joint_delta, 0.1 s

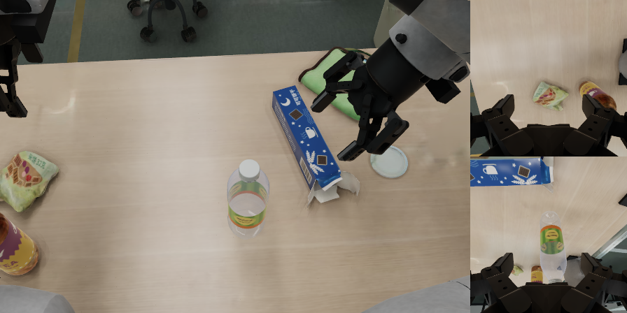R joints 14 -26 -22 -157 25 112 10, 302 -170 227, -23 56 -80, -95 -32 5, 85. L joints -1 -41 0 -153 1 112 46, 332 249 306, 0 2 -100, -100 4 0, 85. Camera -58 -26 805, 48 -1 -88, -1 -100 0

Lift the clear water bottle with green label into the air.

R554628440533598449346500
